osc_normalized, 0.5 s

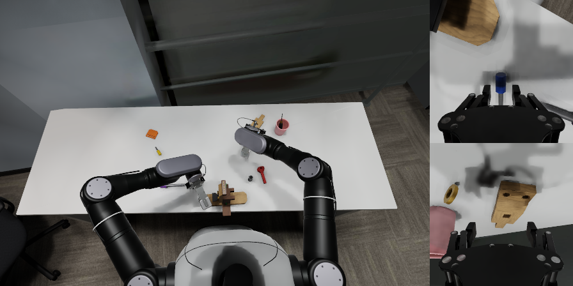R 651 -186 66, 56 -28 -78, 45 89 0, 65. L 369 129 50, 2 1 -100, -40 92 0, 27. Camera 59 29 1159, 43 0 -90, -5 -100 -2

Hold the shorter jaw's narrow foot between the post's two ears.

[0.044, 0.013, -0.108, -0.032, -0.014, 0.011, -1.00, 0.000, 0.000, 0.000, 0.000, 0.000, 0.000, 0.15]
